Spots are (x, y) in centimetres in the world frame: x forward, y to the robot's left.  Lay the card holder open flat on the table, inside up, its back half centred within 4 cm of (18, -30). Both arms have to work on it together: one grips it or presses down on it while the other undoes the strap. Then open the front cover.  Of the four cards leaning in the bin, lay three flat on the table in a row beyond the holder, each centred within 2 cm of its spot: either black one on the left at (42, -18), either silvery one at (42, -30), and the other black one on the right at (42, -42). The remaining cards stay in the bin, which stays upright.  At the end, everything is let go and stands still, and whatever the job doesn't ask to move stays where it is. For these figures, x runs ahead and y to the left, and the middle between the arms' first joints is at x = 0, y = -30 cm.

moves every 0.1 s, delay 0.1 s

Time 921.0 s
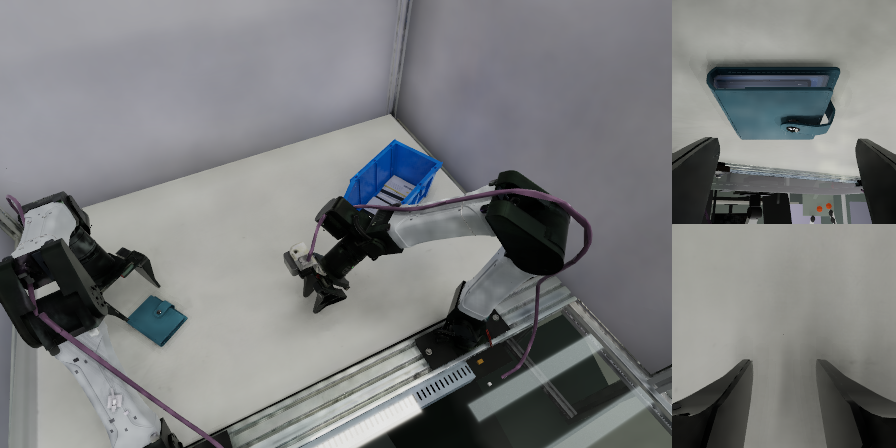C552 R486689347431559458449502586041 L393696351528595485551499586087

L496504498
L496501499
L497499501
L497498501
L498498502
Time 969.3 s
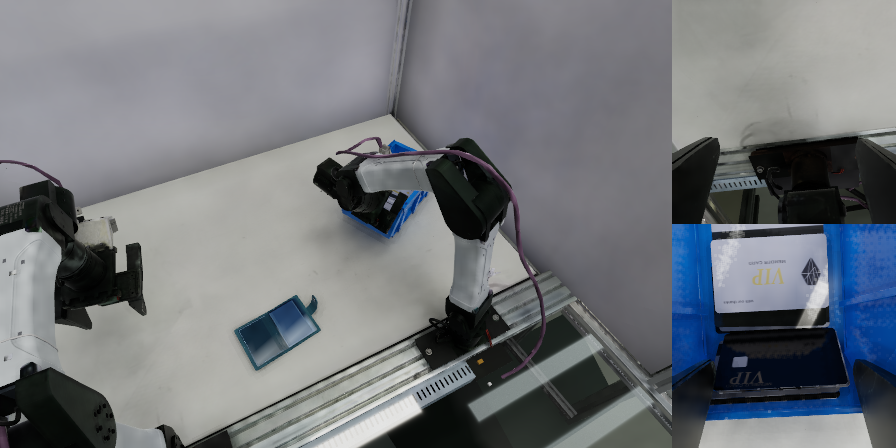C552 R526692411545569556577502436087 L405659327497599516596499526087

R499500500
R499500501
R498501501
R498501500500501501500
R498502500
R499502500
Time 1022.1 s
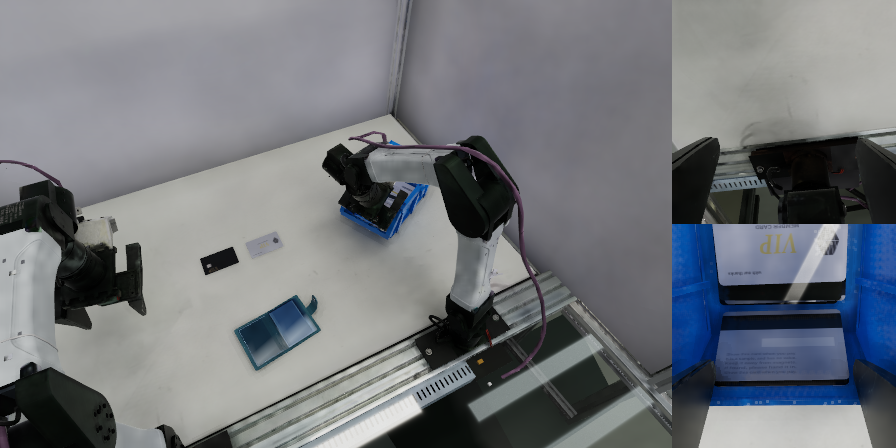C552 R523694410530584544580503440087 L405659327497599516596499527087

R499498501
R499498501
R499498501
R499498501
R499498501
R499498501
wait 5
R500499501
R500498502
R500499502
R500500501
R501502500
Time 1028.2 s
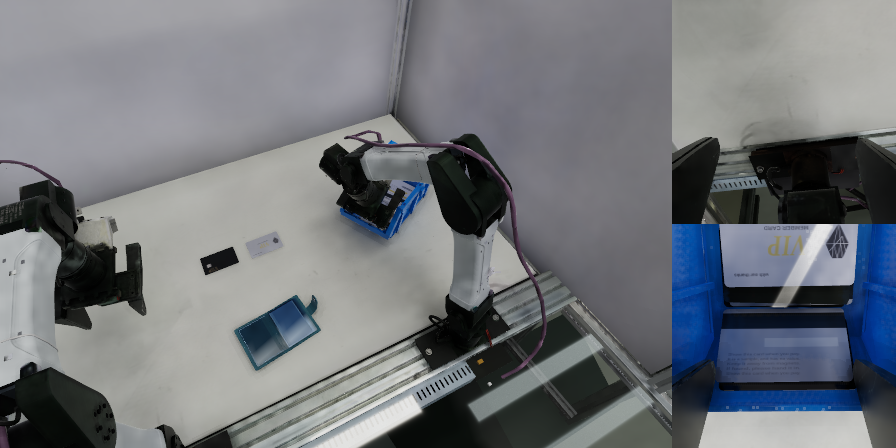C552 R522695411531584543581500442087 L405659327497599516596499527087

R502502501
R502502501
R502502501
R502502501
R502502501
R502502501
R502502500
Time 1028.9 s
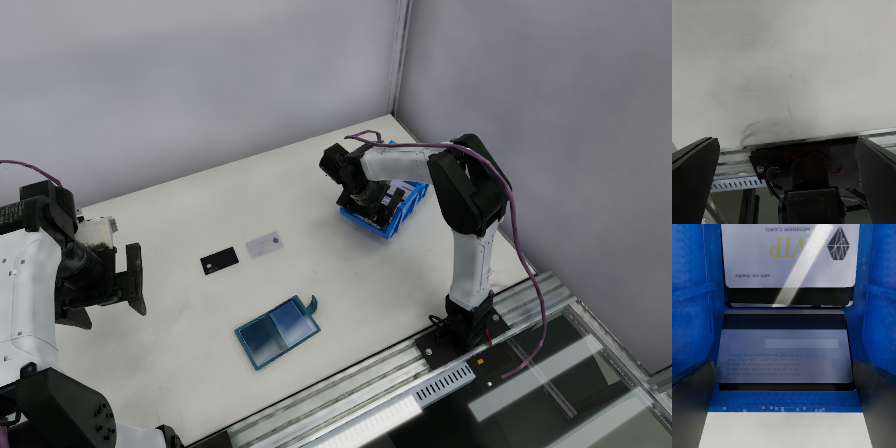C552 R522695411531584544582500442087 L405659327497599516596499527087

R502502499
R502502498
R502502498
R502502497
R502502497
R502502497
R501501498
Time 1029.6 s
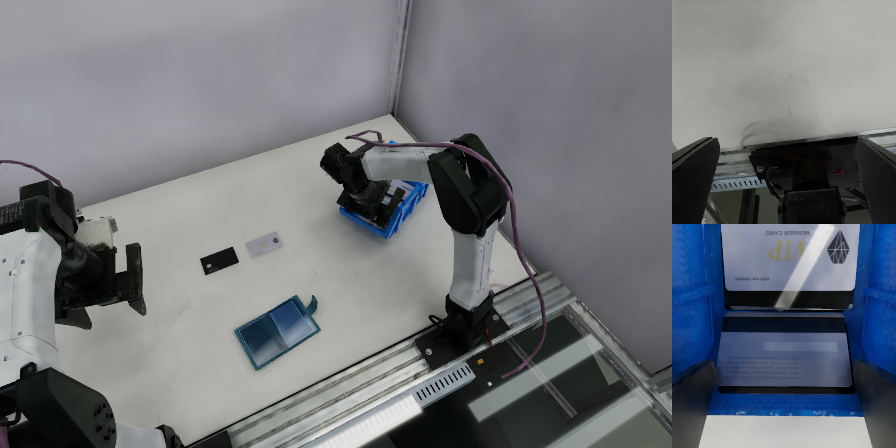C552 R522695411531584544581500442087 L405659327497599516596499527087

hold
hold
hold
R500500499500501500500
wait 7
R500501500500501500500
hold
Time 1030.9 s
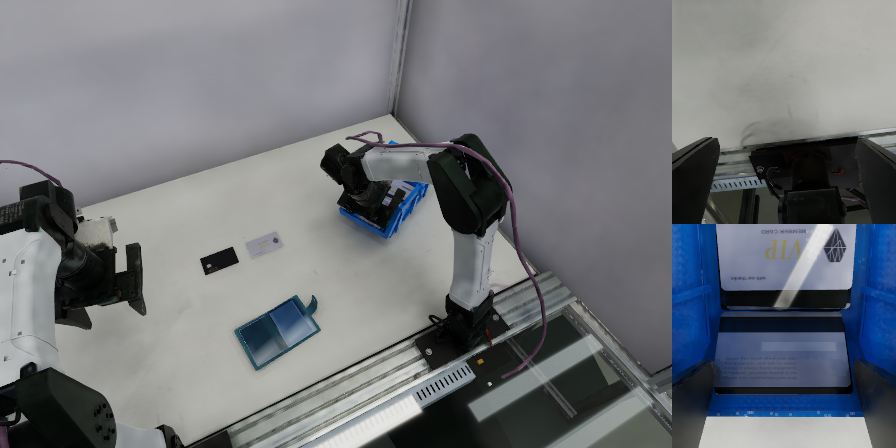C552 R523695411531584544581500441087 L405659327497599516596499527087

hold
hold
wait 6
R499499500500501501494
R499499500500501500494
hold
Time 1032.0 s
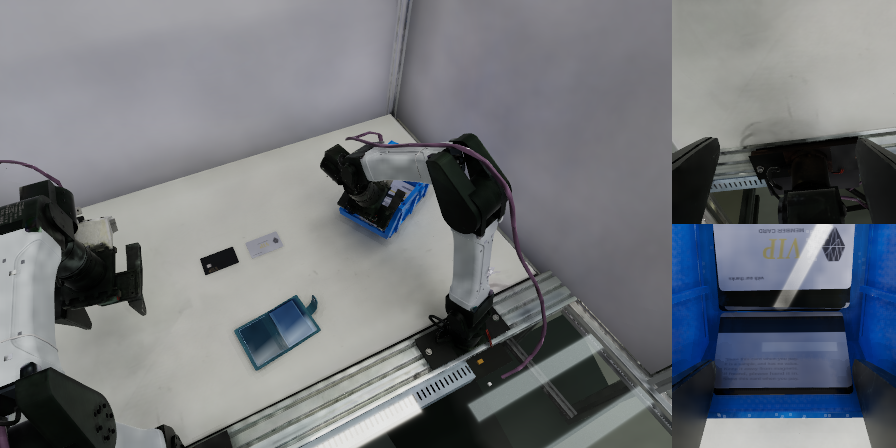C552 R523696411532584543581500441086 L405659327497599516596499527087

hold
hold
hold
hold
hold
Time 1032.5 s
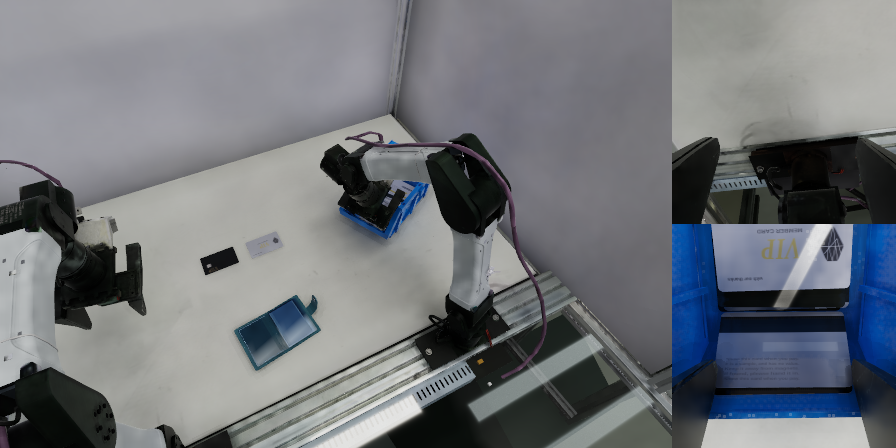C552 R523696411532585543580500440085 L405659327497599516596499527087

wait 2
R500497501501499501500
R500495501
R500493501502499502500
R500490501503499503500
R500488501503499503500
R500486501504499504500
R500486501504499503500
R500488501503499503500
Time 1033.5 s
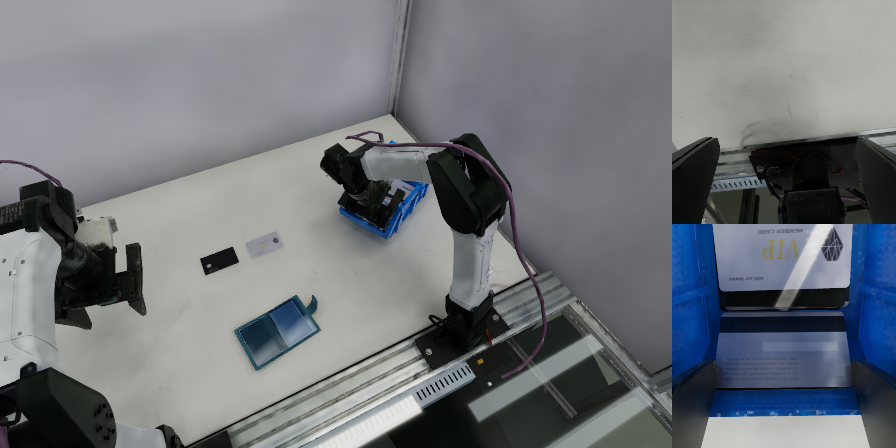C552 R523695411532584543580501440085 L405659327497599516596499527087

R501491500502499502500
R501492500502499502500
R501492500
R501492500502499502500
R501493500
R501496500
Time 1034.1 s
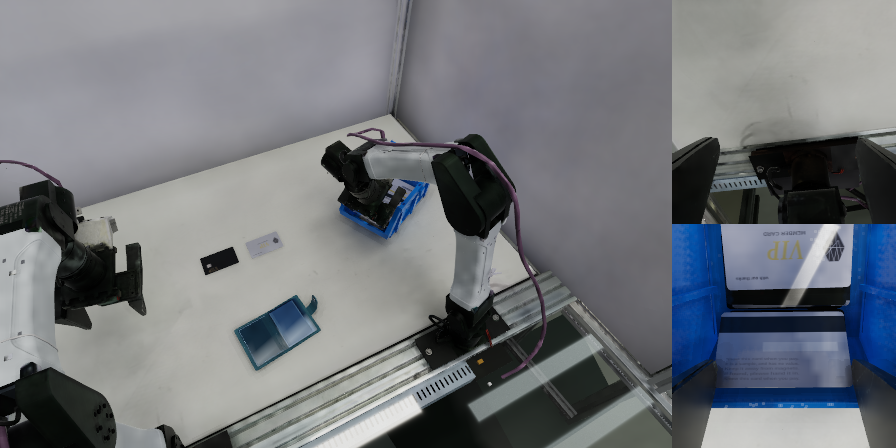C552 R522692411530584545580503440085 L405659327497599516596499527087

hold
R502504499
R501504499
R500503500
R498502501
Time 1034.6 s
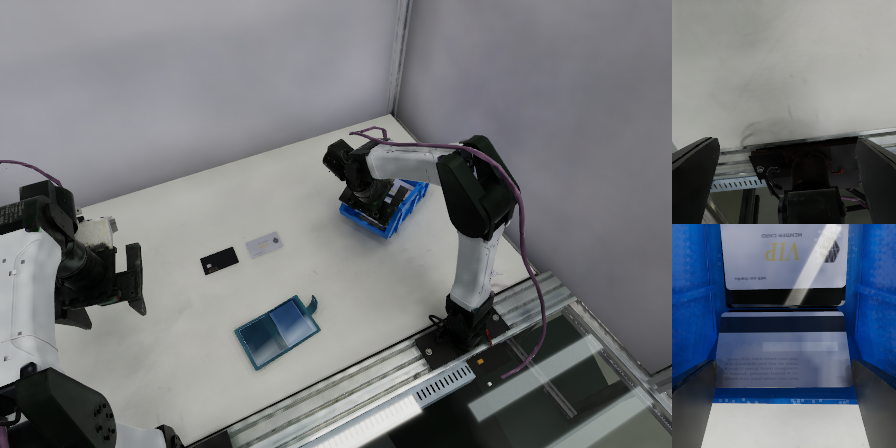C552 R523692411530584545580504440085 L405659327497599516596499527087

R498501501
hold
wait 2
R501501501502500498500
R502500501503500495500
R503500502505501493500
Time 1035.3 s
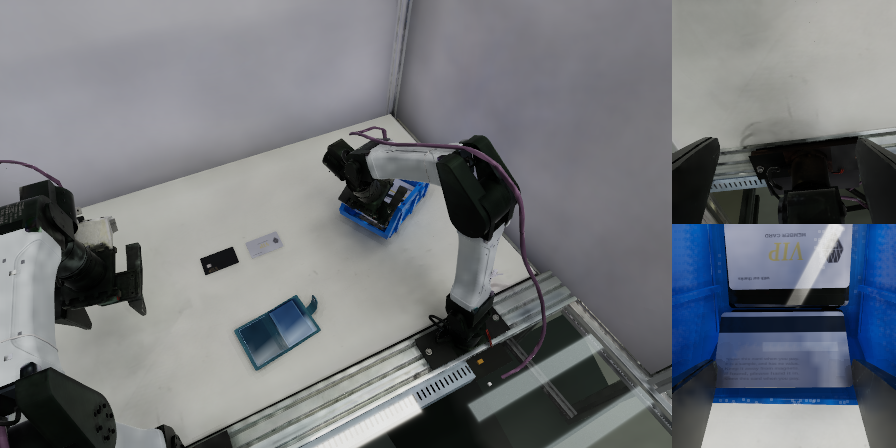C552 R523692411529584546580505440085 L405659327497599516596499527087

R505499503507501491500
R505500503508501490500
R506501503508501489500
R506503503508502490500
R506505504509502490500
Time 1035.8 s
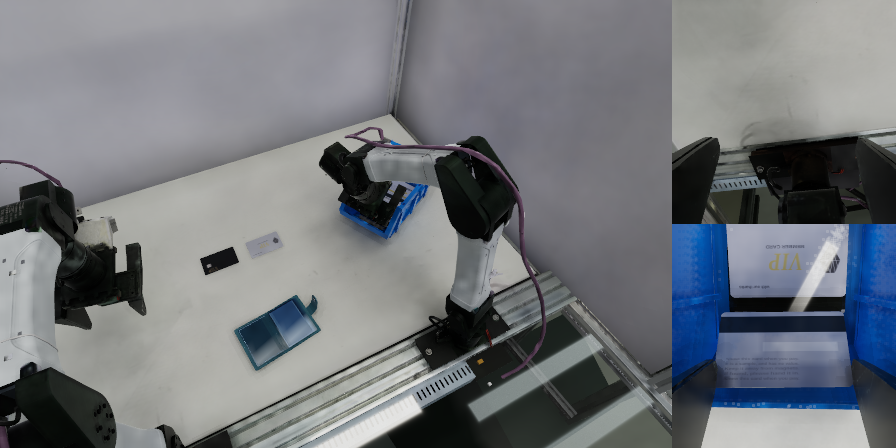C552 R523691412534579550581503441085 L405659327497599516596499527087

R506505505509502491500
R505505506510502491500
R504505506510502492500
R504506506510502492500
R503507505509502493500
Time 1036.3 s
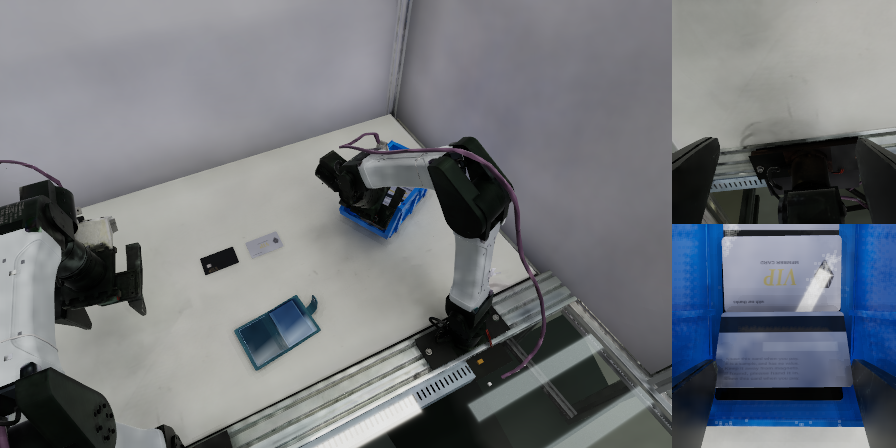C552 R525693413540573556581501441085 L405659327497599516596499527087

R503506505508502494500
R502504504506502496500
R502502503505501497500
R501501503504501497500
R502501502504501497500
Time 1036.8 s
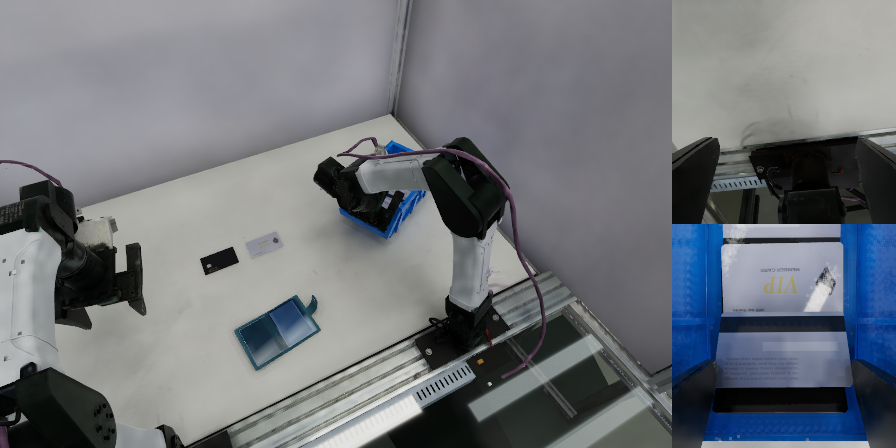C552 R525694414542569558581501441085 L405659327497599516596499527087

R501500501503501497500
R502501501503501496500
R502501501503501497500
R501501500502501497500
hold
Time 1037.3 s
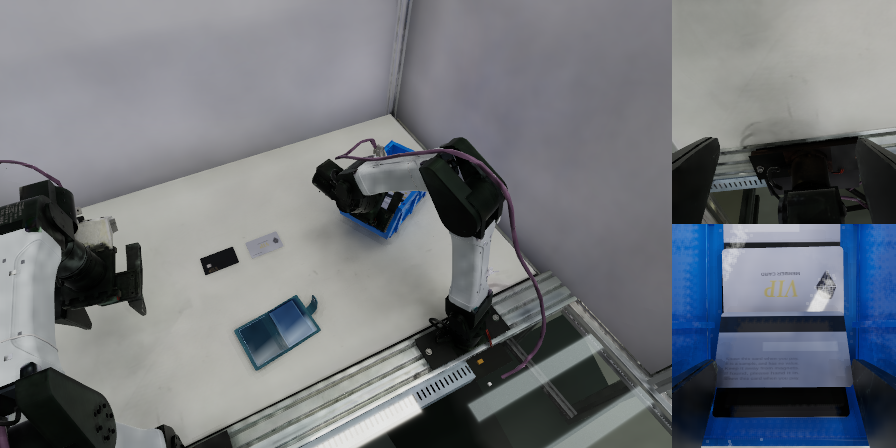C552 R525695414544567560580501441085 L405659327497599516596499527087

hold
hold
hold
hold
R501500499499499500504
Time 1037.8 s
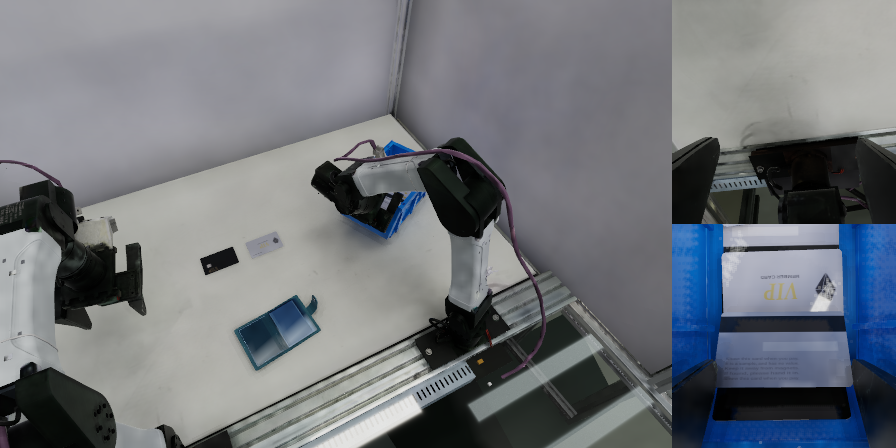C552 R526695414545566561580501440085 L405659327497599516596499527087

hold
hold
hold
R499494498500499502500
R497488496502498503500
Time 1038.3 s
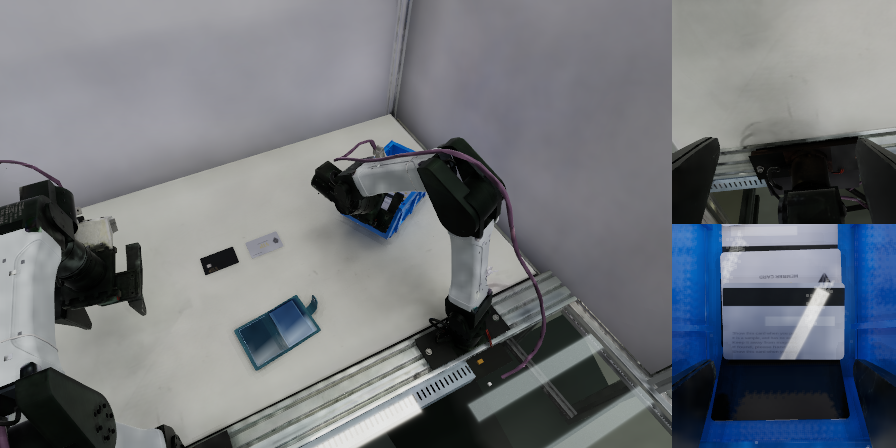C552 R526695414545566560580501440087 L405659327497599516596499527087

R495481493502497506500
R493476490501496508500
R493478490495497510500
R492486489488497511500
R492493488482497512500
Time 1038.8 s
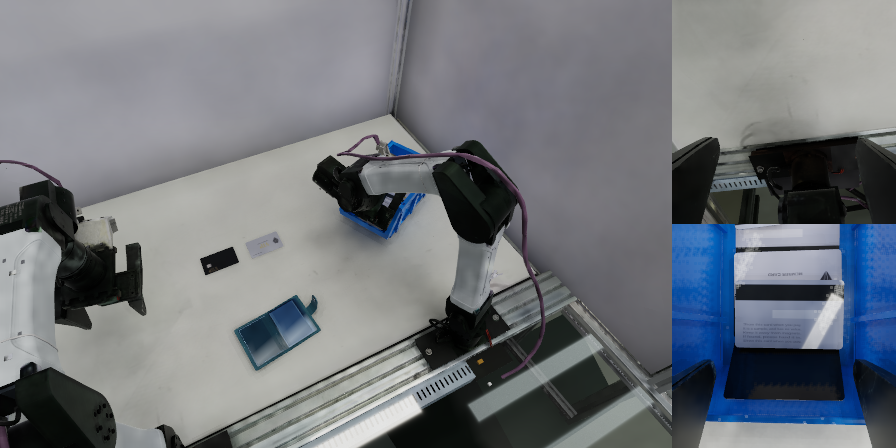C552 R525689412540567562581506441087 L405659327497599516596499527087

R489493490481497514500
R489492492481497515500
R489492492482497515500
R490497495486497512500
R492502499490497510500
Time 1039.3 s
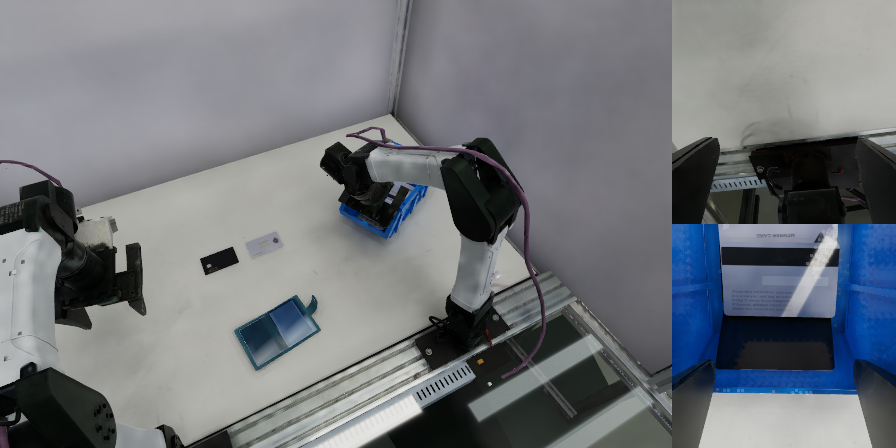C552 R524689409531582548581503441087 L405659327497599516596499527087

R493506502494497507500
R494508504496498506500
R494507505498498505500
R494506504498499505500
R495506503498499504500
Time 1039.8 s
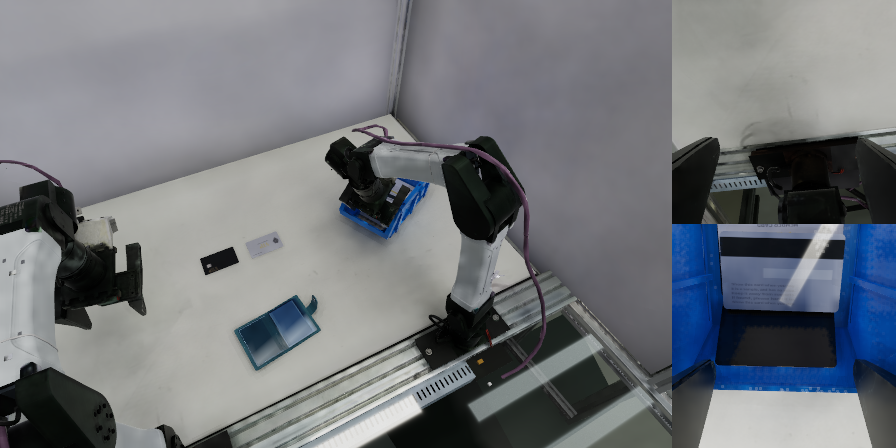C552 R523690409527586544581504442087 L405659327497599516596499527087

R496506501498499503500
R496505501498499503500
R496505501498499503500
R497504501498500503500
R498504500
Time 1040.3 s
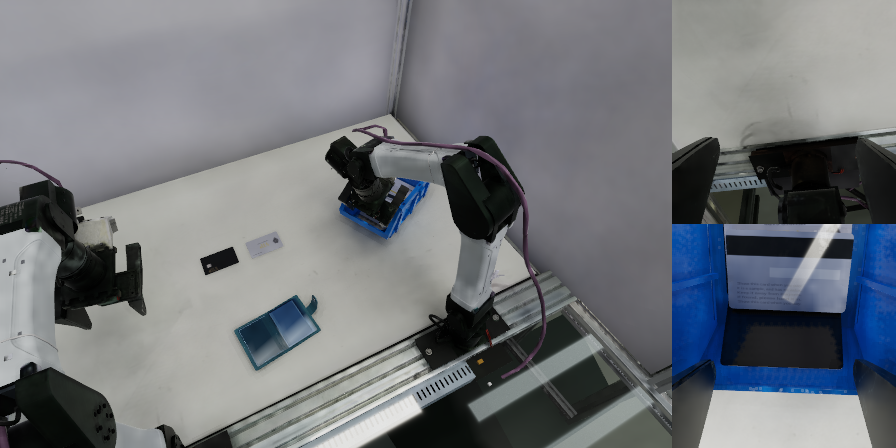C552 R522691410525587543582505443087 L405659327497599516596499527087

R499502500
hold
hold
hold
hold
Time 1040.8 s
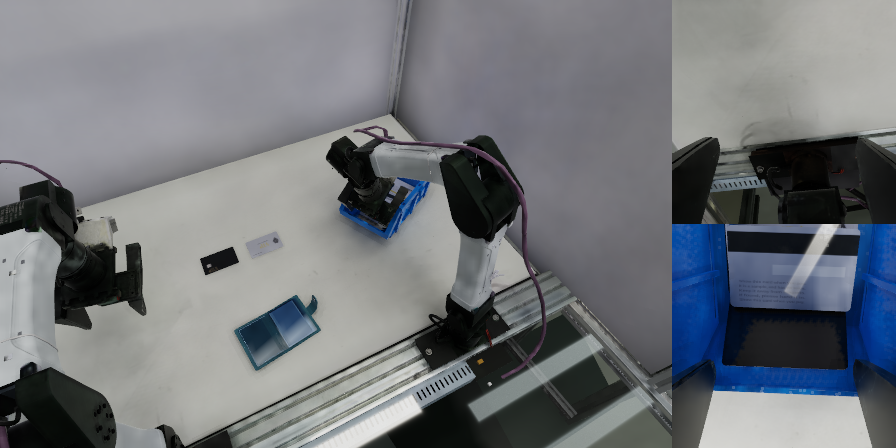C552 R522692410524588542582505442087 L405659327497599516596499527087

R501501500
R501503500500501499500
R502505500499502499500
R502506501
R502505501
R501503501500503500500
R501502501
hold
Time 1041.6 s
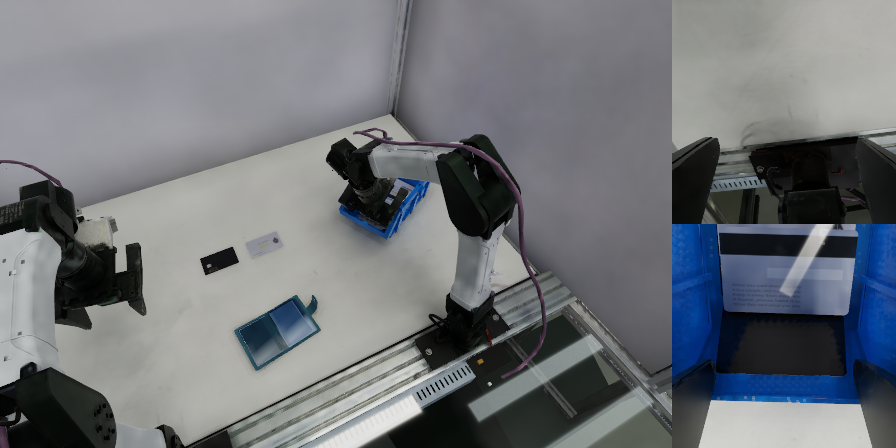C552 R522694410525588540581503442087 L405659327497599516596499527087

hold
hold
hold
R500501500
R500502500
R500503500499502499500
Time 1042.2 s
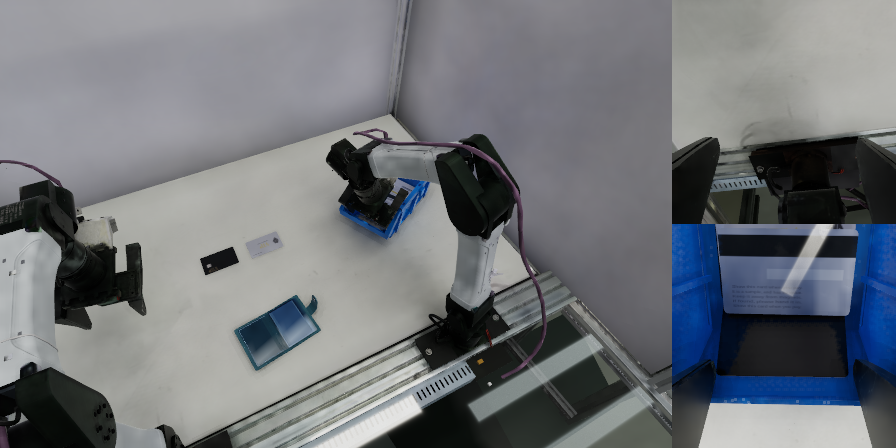C552 R522694410526588540580504441087 L405659327497599516596499527087

R500504500
R500504501
hold
R499499502
R498500502500499499500
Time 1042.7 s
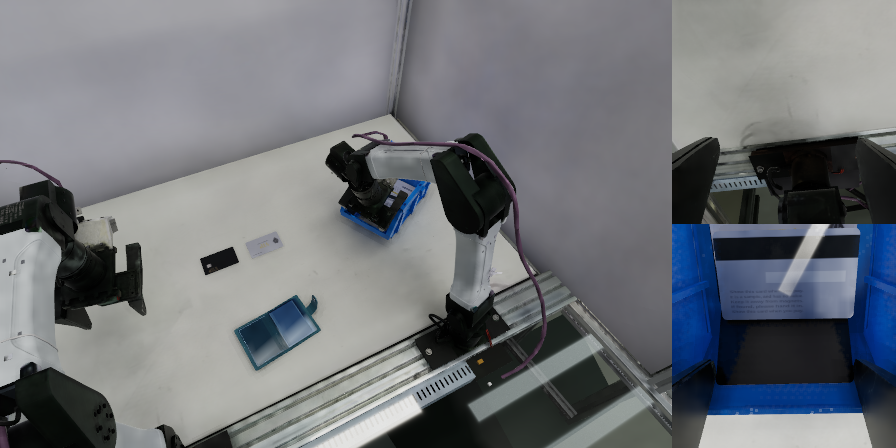C552 R523696410527588539580502439087 L405659327497599516596499527087

R498500502499498499500
R498500502499497499500
R498499502
R498499502
R498499502
R498499502
R498499502
R498499502
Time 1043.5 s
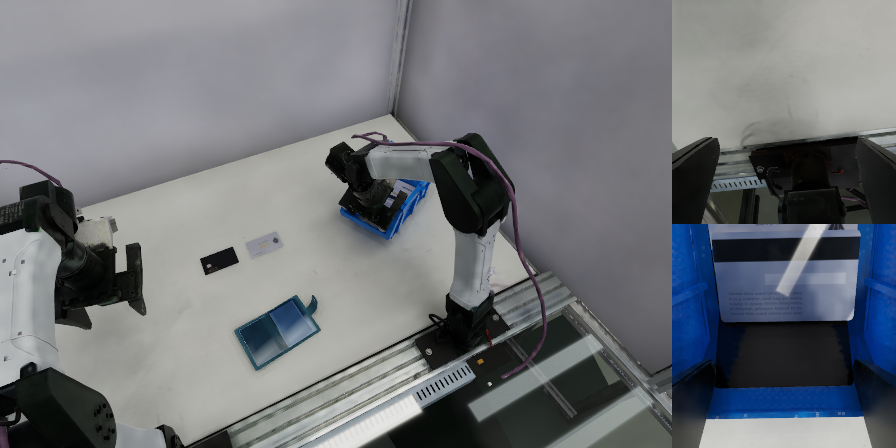C552 R523697410528588538580501440087 L405659327497599516596499527087

R498498501
R498498501
R498498500
R498498500
R498498500
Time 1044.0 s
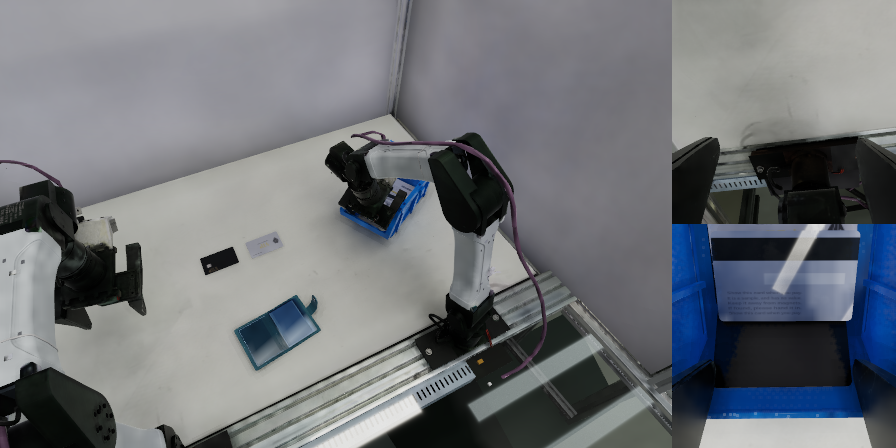C552 R523697410527588538581500441087 L405659327497599516596499527087

R498498500
R498498500
hold
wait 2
R500499500501501500495
R500499500501501500495
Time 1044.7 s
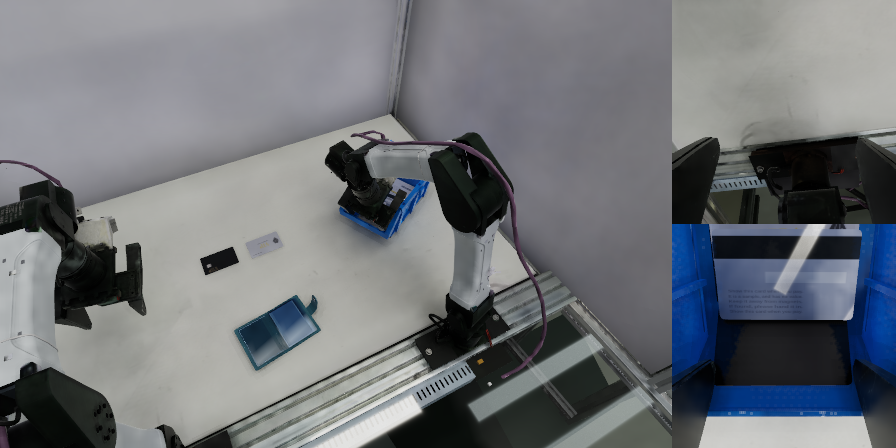C552 R522697410527588538581501441087 L405659327497599516596499527087

hold
hold
hold
hold
hold
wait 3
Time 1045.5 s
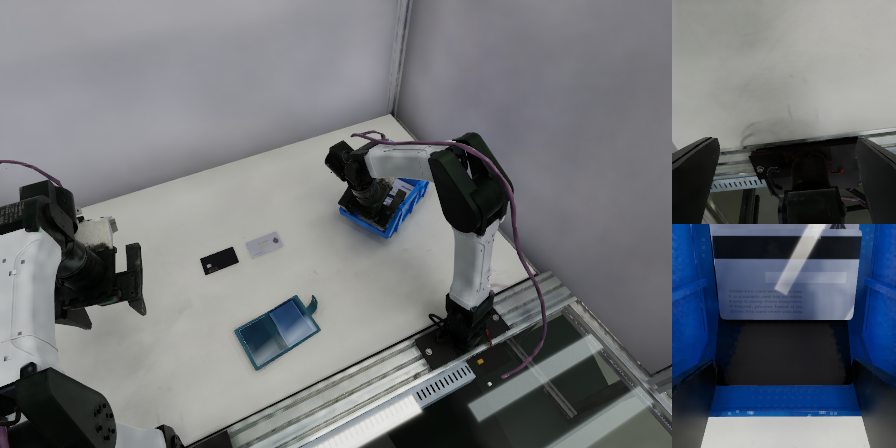C552 R522697410527588538581501441085 L405659327497599516596499527087

hold
R501496500
R501493499502500501500
R501489499
R501485498503499502500
R499481496504498503500
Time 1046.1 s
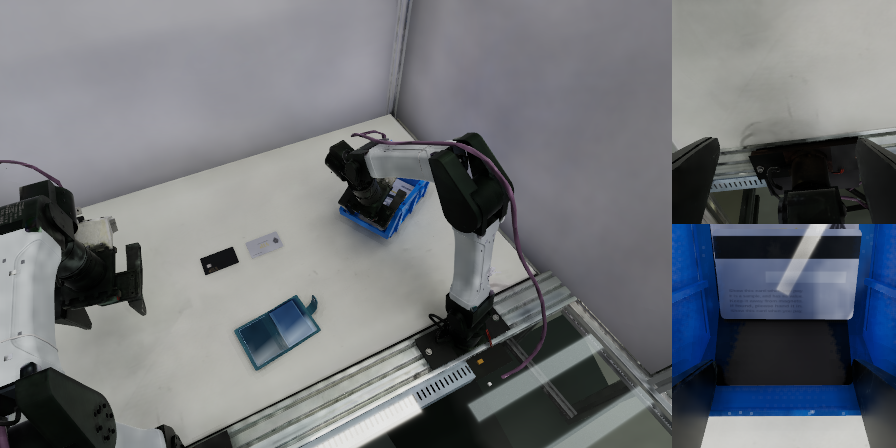C552 R522696411527588539580502440085 L405659327497599516596499527087

R498478494505497504500
R495476489506496504500
R493475483505494504500
R491473477504494503500
R492470474503495502500
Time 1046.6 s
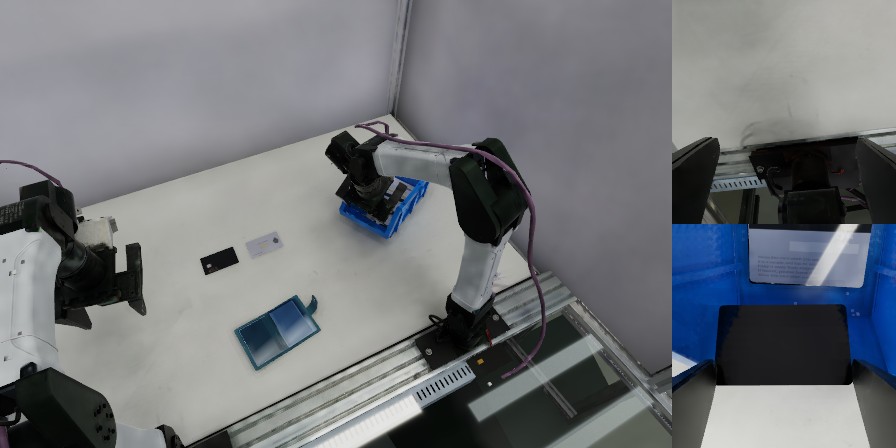C552 R519686410519586547582513444085 L405659327497599516596499527087

R494471475501496501500
R494470478501497501500
R494470484
R494471486502498501500
R497477488
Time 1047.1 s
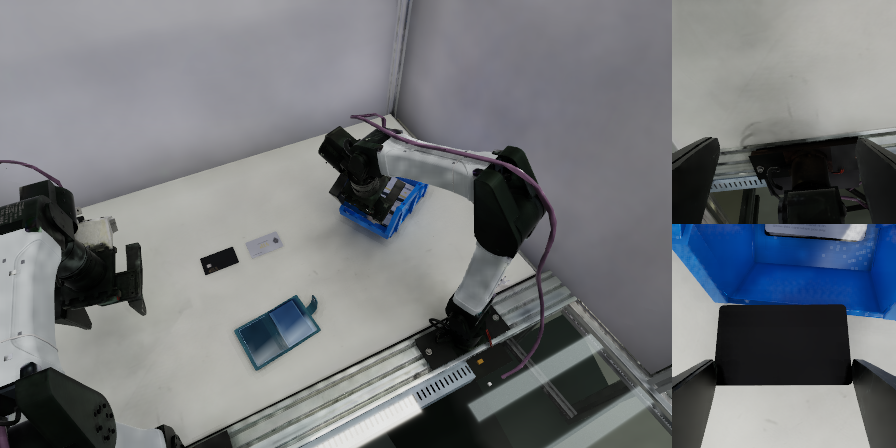C552 R515676402514586549584517448085 L405659327497599516596499527087

R499482490
R501488493
R501491496
R501494497
R501494499
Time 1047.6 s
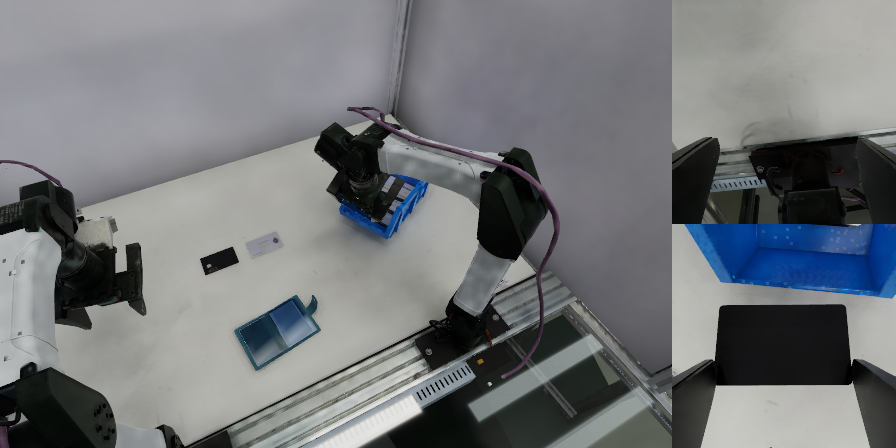C552 R514672399514586549584516448085 L405659327497599516596499527087

R500494499
R500493500503499501500
R499494500
R500495500
hold
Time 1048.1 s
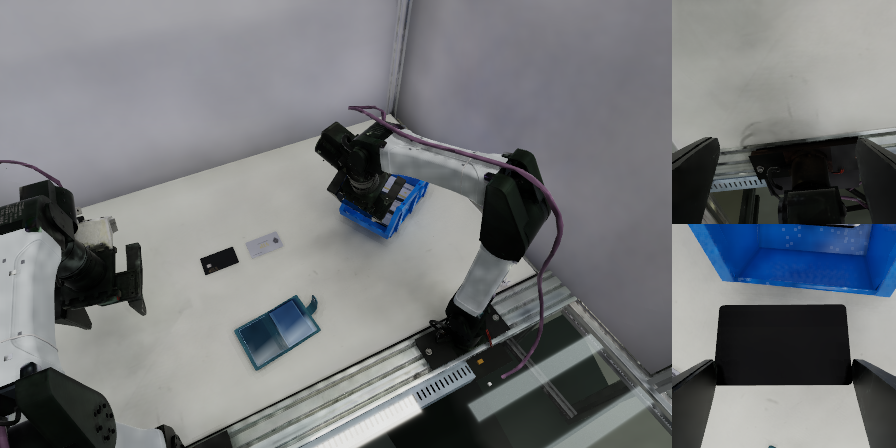C552 R514670399513585551584518449085 L405659327497599516596499527087

hold
R499503500
R499503500
R499503500
R499502500
R500502500
R500503500
R500503500
R500503500
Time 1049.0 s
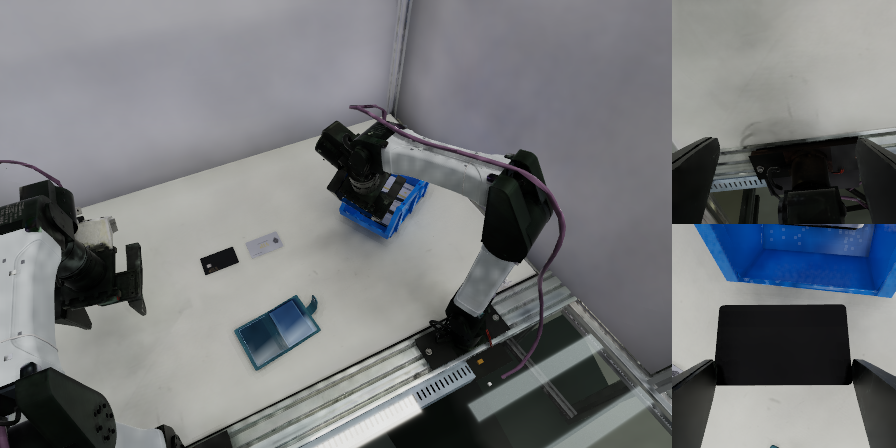C552 R514669399512585552584519449085 L405659327497599516596499527087

R501503499
R501503499
R501503499
R496503500502494497500
R490503500505489496500
R480503502510479494500
R472501504514473493500
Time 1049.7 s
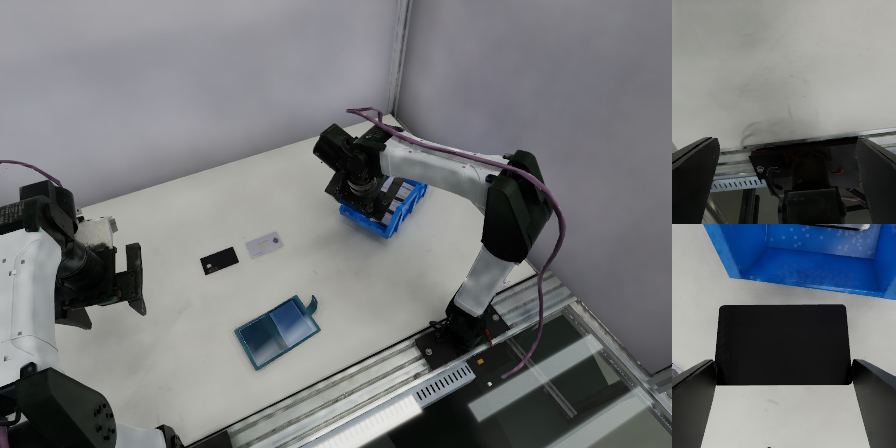C552 R512671399511584554587518454085 L405659327497599516596499527087

R466498507518468492500
R462494510521465493500
R461496512523464494500
R460498513523464494500
R459505513523464495500
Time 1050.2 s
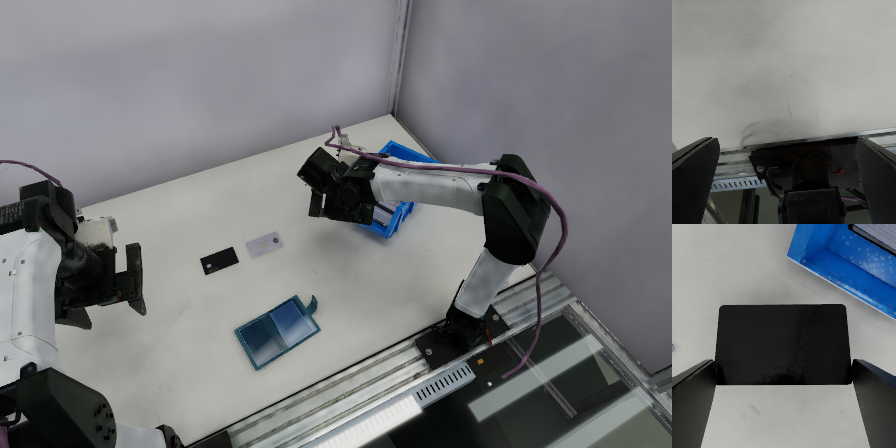C552 R502676398495573568599511495085 L405659327497599516596499527087

R456509513523464496500
R457517516522468497500
R456521517519470499500
R460525520514478501500
R465524520510484503500
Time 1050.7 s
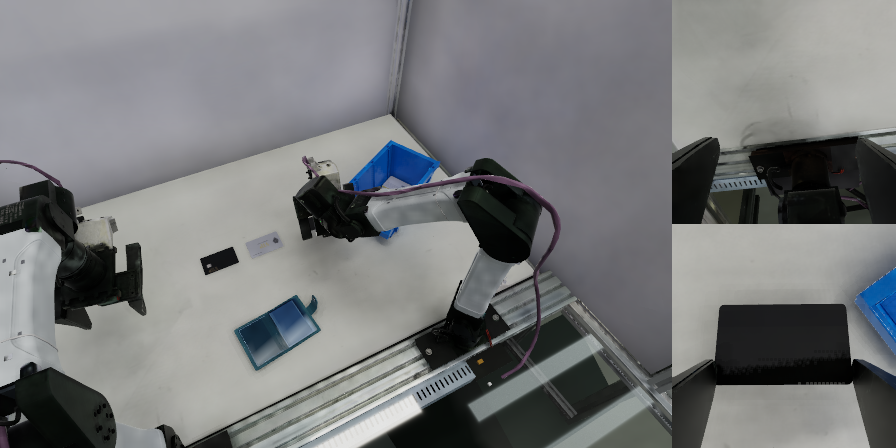C552 R492687401475560576594497533085 L405659327497599516596499527087

R471519520507490506500
R475517518505493507500
R482514515503496507500
R486512511502497506500
R489509508501497506500
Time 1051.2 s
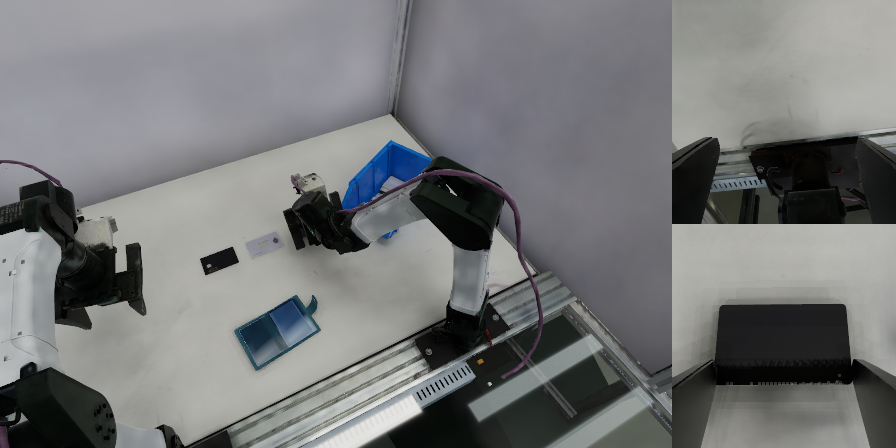C552 R486698405468556576591495541085 L405659327497599516596499527087

R491507506501497505500
R492504505501497505500
R493502505500497504500
R494501504500498503500
R495501504500498503500
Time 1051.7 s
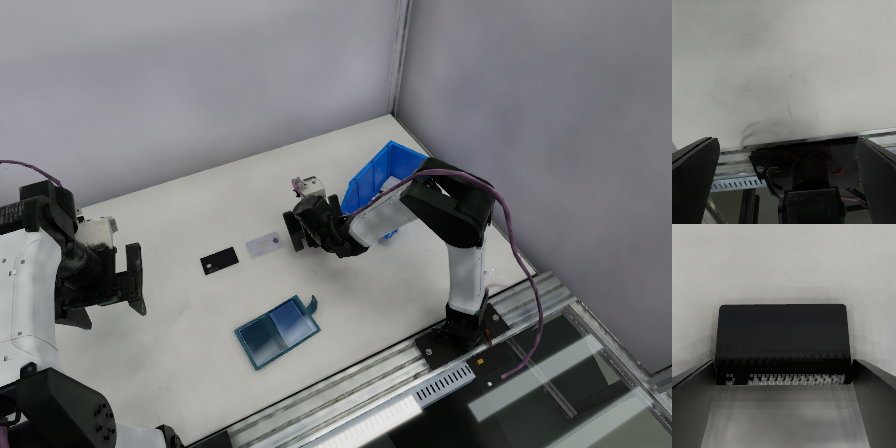C552 R485701406467554577591496542085 L405659327497599516596499527087

R495501504500498502500
R495501504500498502500
R496500503
R497500502
R498500501
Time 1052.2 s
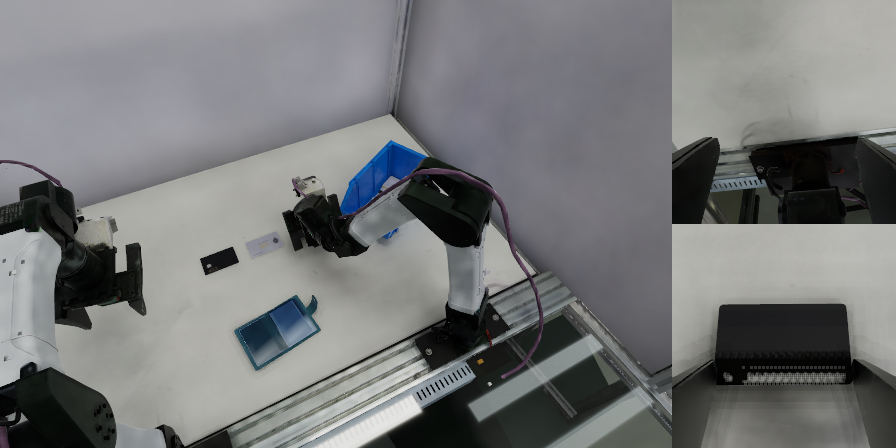C552 R484701407465554577590498543085 L405659327497599516596499527087

hold
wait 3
R500500500
R500501500
R500501500499500500504
hold
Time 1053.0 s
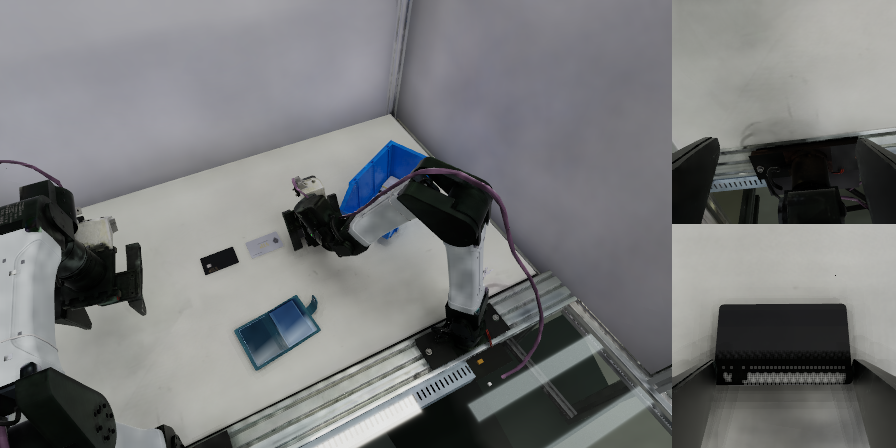C552 R484701407464554576590498544085 L405659327497599516596499527087

hold
R500499500
R501487497
R502475495
R502459491
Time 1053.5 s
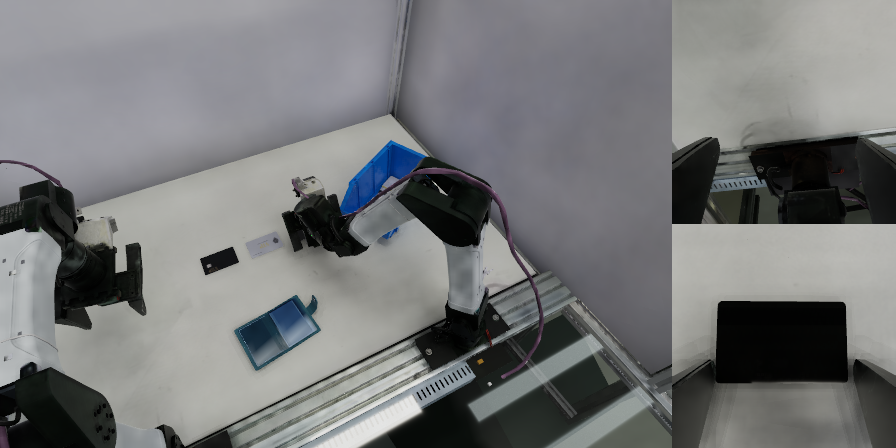C552 R484702407464555575590497544087 L405659327497599516596499527087

R500442488
R492428480500501503500
R486424469498501501500
R482427457495502498500
R484432451492503495500
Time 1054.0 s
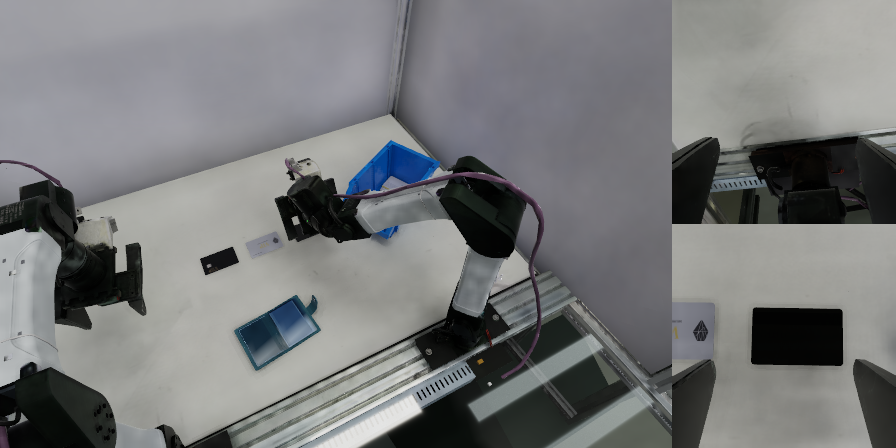C552 R480681401462555574589500546087 L405659327497599516596499527087

R491441451491504493500
R497447454491505491500
R503459460492506490500
R505469464492506489500
R508480470493505488500
